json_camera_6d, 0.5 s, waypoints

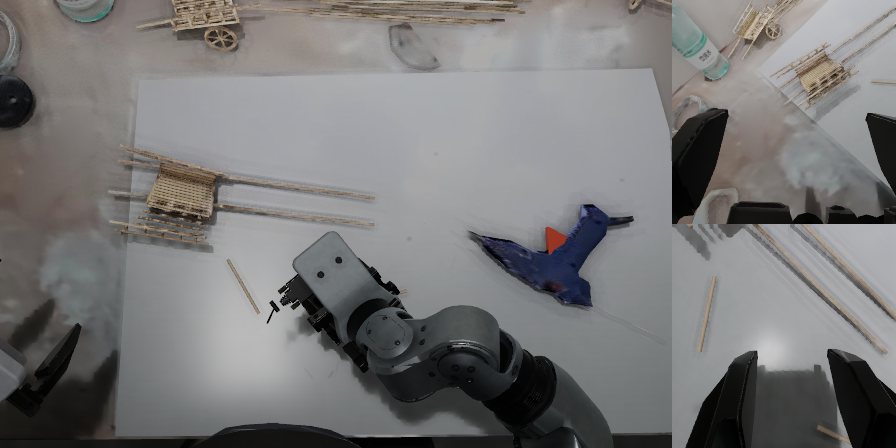R -13 52 814, -43 -36 83, 78 -61 14, 38. L -257 67 681, 42 -67 61, 68 68 28, 81. Camera 876, 5 -16 -99
{"right": {"position": [-0.013, 0.052, 0.814], "rotation": [-0.453, -0.708, -0.541, 0.782, -0.607, 0.140], "gripper": 0.038}, "left": {"position": [-0.257, 0.067, 0.681], "rotation": [0.604, -0.298, -0.739, 0.677, 0.681, 0.279], "gripper": 0.081}}

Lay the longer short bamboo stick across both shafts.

{"right": {"position": [-0.087, 0.063, 0.823], "rotation": [-0.373, -0.772, -0.515, 0.860, -0.495, 0.120], "gripper": 0.038}, "left": {"position": [-0.257, 0.067, 0.681], "rotation": [0.605, -0.297, -0.739, 0.676, 0.681, 0.281], "gripper": 0.082}}
